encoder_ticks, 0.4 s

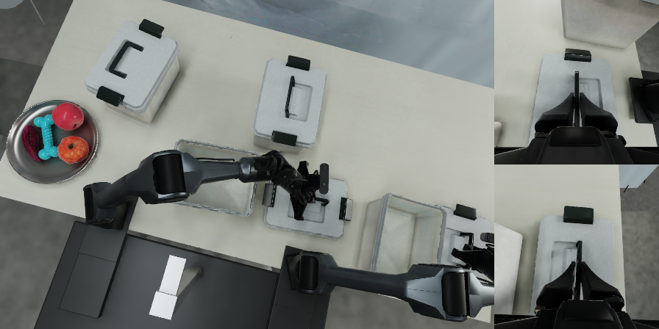R joints -104 131 -101 28 60 -93, 192 -723 63, 44 -3 -90, 3 -100 5, 9. L joints -67 130 -98 -34 35 40, 194 -251 61, -4 -60 -80, -98 -13 15, 9. Camera 3 -49 981, 24 0 -97, 29 -95 7
865,3536,903,2368,2733,990,9,1281,3525,935,1656,2446,2506,9

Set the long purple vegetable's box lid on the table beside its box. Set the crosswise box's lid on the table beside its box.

866,3534,906,2367,2731,992,34,1280,3525,936,1657,2448,2504,34
